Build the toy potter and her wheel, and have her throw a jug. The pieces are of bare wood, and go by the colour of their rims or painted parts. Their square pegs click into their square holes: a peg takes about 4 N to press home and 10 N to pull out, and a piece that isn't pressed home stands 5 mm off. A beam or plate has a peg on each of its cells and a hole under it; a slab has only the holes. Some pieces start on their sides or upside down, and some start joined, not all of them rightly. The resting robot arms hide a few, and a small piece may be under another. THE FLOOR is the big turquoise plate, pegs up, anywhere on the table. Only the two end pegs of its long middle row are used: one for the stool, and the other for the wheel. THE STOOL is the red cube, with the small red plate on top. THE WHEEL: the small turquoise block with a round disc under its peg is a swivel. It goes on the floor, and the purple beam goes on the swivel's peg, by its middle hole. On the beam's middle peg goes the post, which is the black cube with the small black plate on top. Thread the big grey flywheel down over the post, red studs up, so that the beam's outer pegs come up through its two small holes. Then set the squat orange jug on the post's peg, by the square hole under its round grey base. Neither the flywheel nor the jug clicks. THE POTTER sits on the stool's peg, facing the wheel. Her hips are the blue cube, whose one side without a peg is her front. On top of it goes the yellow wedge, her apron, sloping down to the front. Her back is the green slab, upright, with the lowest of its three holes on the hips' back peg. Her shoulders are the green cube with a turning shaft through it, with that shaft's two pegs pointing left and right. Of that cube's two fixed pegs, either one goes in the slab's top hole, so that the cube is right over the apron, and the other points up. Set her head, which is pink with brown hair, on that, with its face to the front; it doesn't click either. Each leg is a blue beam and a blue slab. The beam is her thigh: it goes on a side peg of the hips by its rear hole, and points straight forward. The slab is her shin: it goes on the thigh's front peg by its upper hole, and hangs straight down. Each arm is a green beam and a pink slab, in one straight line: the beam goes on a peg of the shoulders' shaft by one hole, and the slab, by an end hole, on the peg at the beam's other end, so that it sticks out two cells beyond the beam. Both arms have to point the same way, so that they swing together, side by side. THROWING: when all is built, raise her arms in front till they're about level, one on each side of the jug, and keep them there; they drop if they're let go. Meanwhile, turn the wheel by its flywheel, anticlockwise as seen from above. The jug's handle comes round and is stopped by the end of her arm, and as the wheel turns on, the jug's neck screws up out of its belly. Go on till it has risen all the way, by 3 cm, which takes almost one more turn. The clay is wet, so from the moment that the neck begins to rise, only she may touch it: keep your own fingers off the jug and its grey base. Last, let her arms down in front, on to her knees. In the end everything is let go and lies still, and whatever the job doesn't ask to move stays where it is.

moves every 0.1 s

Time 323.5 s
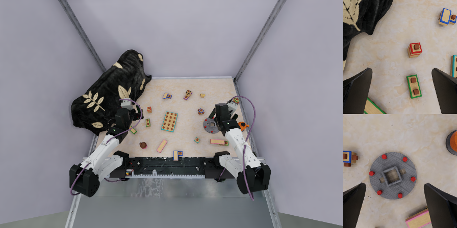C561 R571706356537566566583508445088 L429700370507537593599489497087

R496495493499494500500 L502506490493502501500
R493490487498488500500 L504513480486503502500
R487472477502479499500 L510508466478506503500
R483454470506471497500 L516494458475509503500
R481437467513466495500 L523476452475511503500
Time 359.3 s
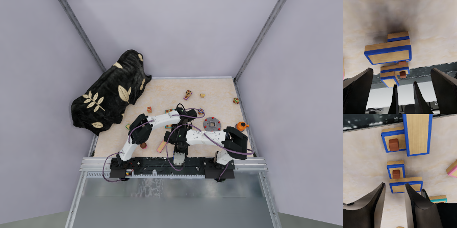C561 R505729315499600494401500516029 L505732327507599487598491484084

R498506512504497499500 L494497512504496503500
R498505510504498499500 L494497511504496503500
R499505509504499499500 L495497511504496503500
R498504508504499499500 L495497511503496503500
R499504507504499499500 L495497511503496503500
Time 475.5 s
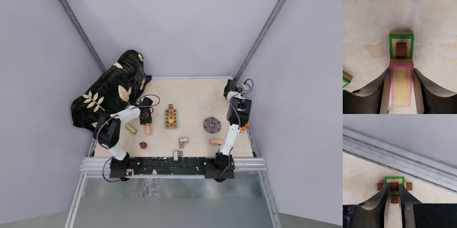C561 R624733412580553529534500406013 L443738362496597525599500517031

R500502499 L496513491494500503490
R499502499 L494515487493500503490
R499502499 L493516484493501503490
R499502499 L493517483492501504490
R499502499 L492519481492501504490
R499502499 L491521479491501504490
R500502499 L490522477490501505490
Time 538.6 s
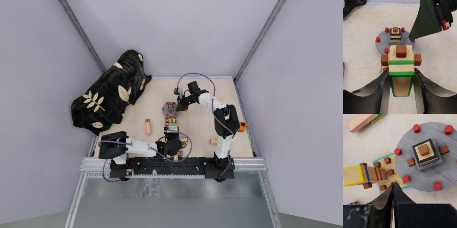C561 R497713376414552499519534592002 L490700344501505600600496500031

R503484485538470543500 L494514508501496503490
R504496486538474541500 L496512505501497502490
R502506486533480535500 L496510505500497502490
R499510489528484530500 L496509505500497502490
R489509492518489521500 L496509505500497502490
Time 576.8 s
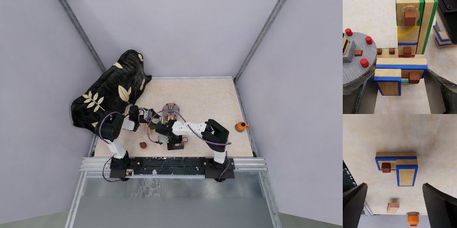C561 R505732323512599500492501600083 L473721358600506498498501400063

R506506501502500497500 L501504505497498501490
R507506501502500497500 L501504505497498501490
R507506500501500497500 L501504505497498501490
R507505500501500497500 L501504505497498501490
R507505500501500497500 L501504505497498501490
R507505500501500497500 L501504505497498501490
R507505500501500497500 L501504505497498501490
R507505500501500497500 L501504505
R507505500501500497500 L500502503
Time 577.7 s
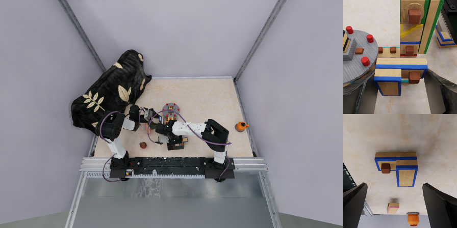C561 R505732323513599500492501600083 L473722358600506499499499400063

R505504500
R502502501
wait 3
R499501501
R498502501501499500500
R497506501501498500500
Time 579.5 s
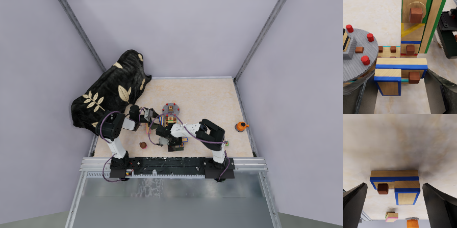C561 R505741324514599501492500600083 L473723359600506499499498400063

R498507500
R499506500
R499504500
R499502500
hold
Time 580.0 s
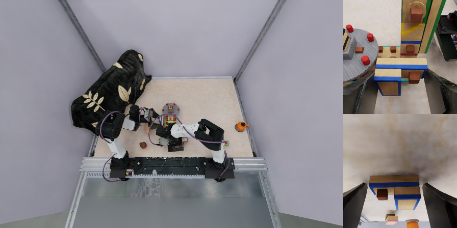C561 R505743324514599501492500600083 L473723359600506499499498400063

hold
hold
hold
R500500499499498500460
R500500499499498500460
R500500499499499500460
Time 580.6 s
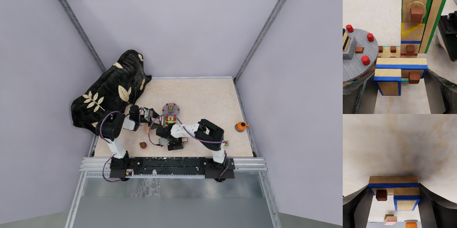C561 R505743324513599501490500600063 L473723359600506499499498400063

R500500499499499500460
R500500499499500500460
R500500499499500500460
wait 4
R502497498499500499490
R504494497499500498490
R507484496498500497490
R510474495498500495490
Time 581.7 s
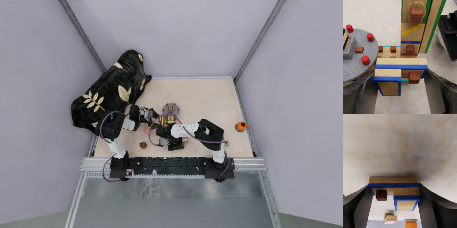C561 R506743324514599501490500599063 L473723359600506499499498400063

R511458495498500495490
R508444496498500497490
R505427497
R505416496499500500490
R501414496498501504490
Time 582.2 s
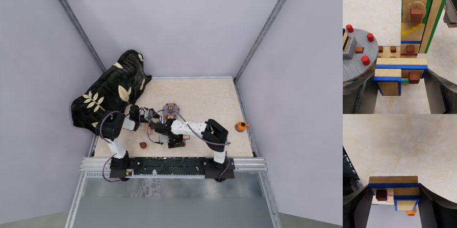C561 R507724324518598499490503599063 L473723359600506499499498400063

R498417495496502507490
R492433500492506518490
R486447505488510528490
R485463516485514541490
R482470526485517550490
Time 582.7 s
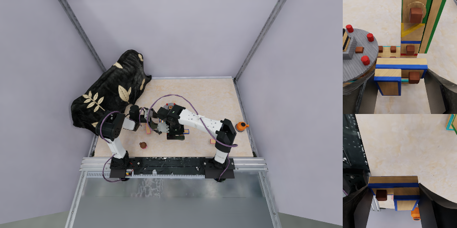C561 R504707326499600491498509600063 L473723359600506499499498400063

R479474531488514557490
R477475532491511560490
R476474535497506562490
R476470537502503564490
R479468539509500563490
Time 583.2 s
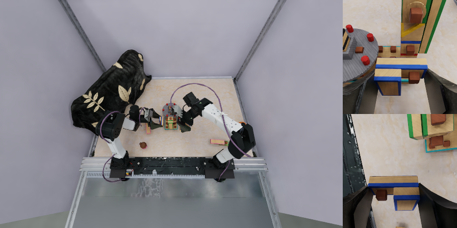C561 R505705340436576489514526595063 L473723359600506499499498400063

R482464540515497562490
R485463538521494556490
R488463535525492551490
R490463530527491543490
R493464527528491538490
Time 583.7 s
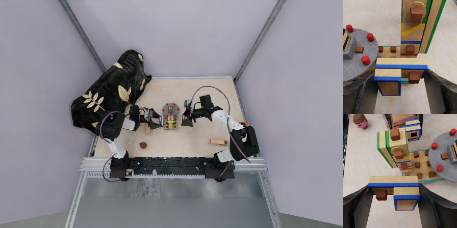C561 R505705353406534501507517598063 L473723359600506499499498400063

R495472523526491530490
R496482520524492525490
R497504515518493517490
R497521510514495512490
R495529506509496508490
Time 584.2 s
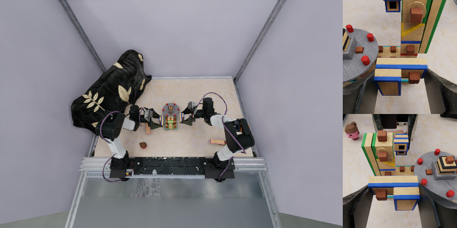C561 R504712359401515501501503600063 L473723359600506499499498400063

R493532503506497506490
R492522501505498505490
R491513501504498504490
R491501499504497504490
R493496500504497503490
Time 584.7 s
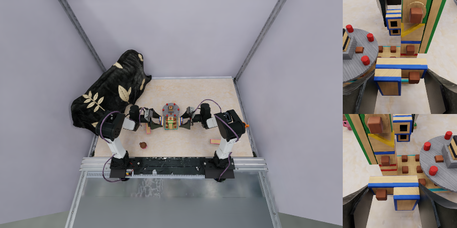C561 R502724358401513500501505600063 L473723359600506499499498400063

R496493501503498502490
R498492501503499502490
R498492500503499502490
R498492500503499502490
R498493500503499502490
R498493500502499502490
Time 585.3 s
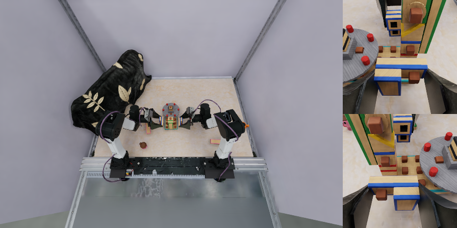C561 R502724358401513500500505600063 L473723359600506499499498400063

R498493501502499502490
R498493500502499502490
R498493500502498502490
R498493500502498502490
R498494500502498502490
R498494500502498502490
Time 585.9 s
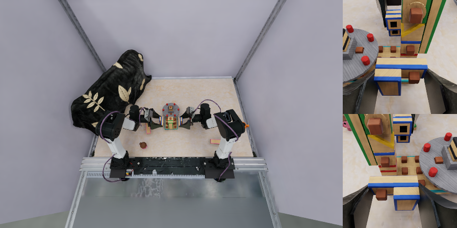C561 R502724358401513500500505600063 L473723359600506499499498400063

R498494500502498502490
R498493500503498502490
R498492500503498502490
R498492500503498502490
R498493500502499502490
R498493500502499502490
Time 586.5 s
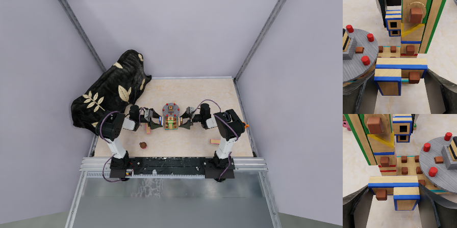C561 R502724358401512500500504600063 L473723359600506499499498400063

R498493500502498502490
R499494499
R499495499
R499495499
R499495499
R499494499
R499494499
R497495499 L502501500
R495495499502499501490 L504501500
R491496499503499500490 L507502502502499500490
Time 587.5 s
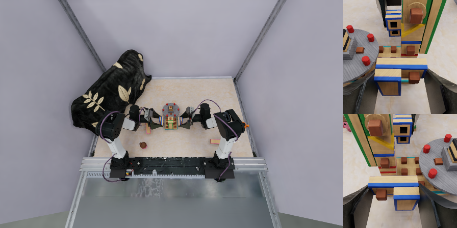C561 R501724358401512499500504600063 L473722359600506499500499400063

R489496500503499500490 L510503503502498500490
R490497502503500500490 L511504503502498501490
R492497505503502500490 L511507500
R492497507503503500490 L509510498
R491497508504503499490 L510511497497500501490
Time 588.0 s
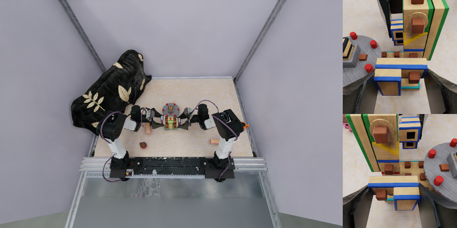C561 R498724356401513498498503600063 L476721360600506501501503400063

R493496507503502500490 L507512496496500501490
R494496507503502500490 L506513496496500501490
R496496508503502500490 L505511498496500501490
R496495508503502500490 L504510498497500501490
R497495508503502500490 L504510497497500501490
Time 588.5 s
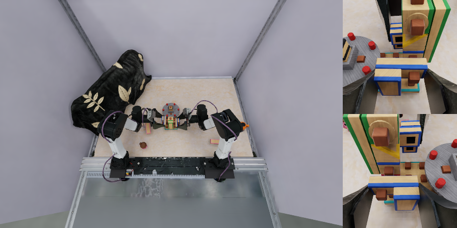C561 R496725356401514498499503600063 L477722359600506501501503400063

R497494508503502501490 L503510498497500501490
R497494508503502501490 L503510498497500501490
R497494508503502501490 L503510497496500501490
R498494507503501501490 L503510497496500501490
R498494507503501501490 L503510497497500501490
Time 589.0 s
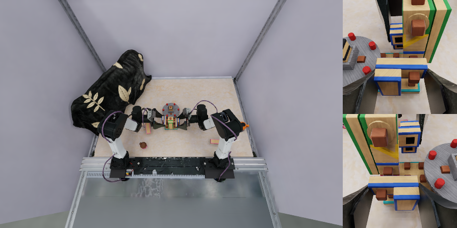C561 R496725357401514499499503600063 L478722359600506501501503400063

R498494507503501501490 L502510497497500501490
R498494507503501501490 L502510497497500501490
R498494507503501501490 L502510497497500501490
R498494507503501501490 L502510497497500501490
R498494507503501501490 L502510497496500501490
R498495506 L502509497496500501490
R499497504 L501506497
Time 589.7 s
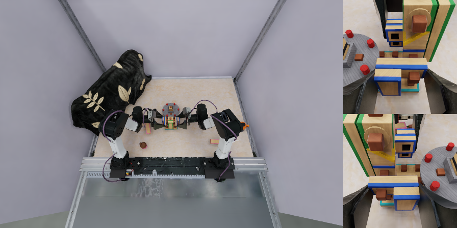C561 R496724358401513500500501600063 L478724359600507501501501400063

L501504498
L501503498
L501503498
L500504498
L500504498
L500503498
L500503497
L500503498
L500503498
L500503498
L500503497
L500504497
L500505497
L500505497497501501490
L500506496497501501490
L500505496497501501490
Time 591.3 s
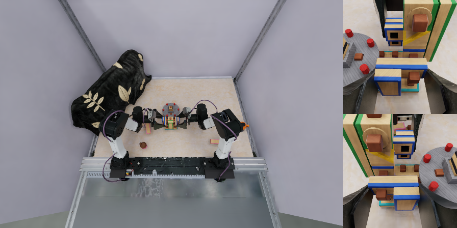C561 R496724358401513500500500600063 L478724359600507502502500400063

L500504497
L500505497
L500504497
L500504497
L500504497
L500504497
L500504497
L500504497
L500504497
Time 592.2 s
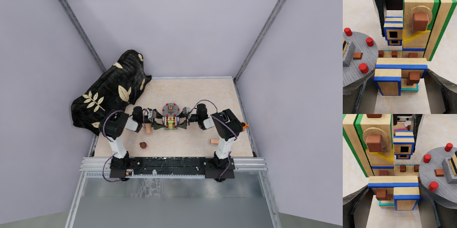C561 R496724358401513500500500600063 L478724359600507501502499400063

L500503497
L501502498
L501501498
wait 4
L500500499
hold
L500499500501500500490
R498500500 L501499500
R497500500 L502499500
R496500500500501499490 L503499500
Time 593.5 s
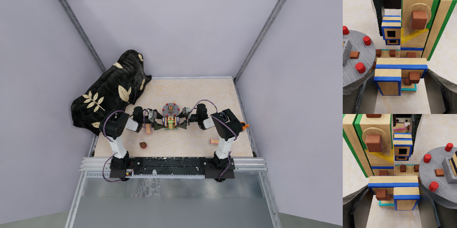C561 R496724358401513500500500600063 L478725358600508500501498400063

R495499500 L504499501501499500490
R495499501 L504499502
R495498501 L505499503502497500490
R495498501 L505499503502497500490
R495498501501501499490 L505499503502497500490
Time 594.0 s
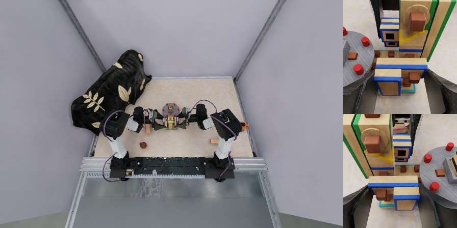C561 R495724358401514501501501600063 L479725358600508500500497400063

R493497500502500500490 L506497502503498500490
R491496499 L508497501503499500490
R488493497503498501490 L511495500504500499490
R485492496504497502490 L514494500505501499490
R484491496505496502490 L515493499505501499490
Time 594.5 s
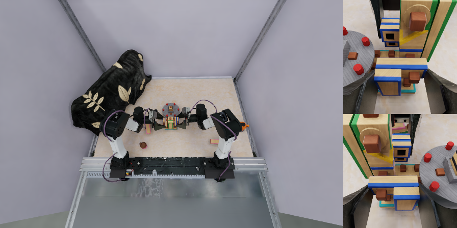C561 R495724358401514501501502600063 L479725358600508500501497400063

R482490495506496502490 L517492499506502498490
R479488494507495503490 L519491498507502498490
R477487494507494503490 L521489498507503498490
R477487493508494503490 L521489498508503498490
R476486493508493504490 L523488497508504498490
R474485493508493504490 L524488497508504497490
